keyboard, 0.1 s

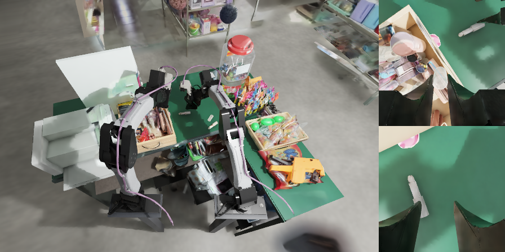R 6 884 709, -75 64 14, 16 -3 99, 43. L -108 766 618, 18 75 63, 96 0 -27, 17. Camera 937, 2 84 54, 100 -2 0

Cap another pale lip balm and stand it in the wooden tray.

R> d1 r1 s6 i1 q3 L> x17
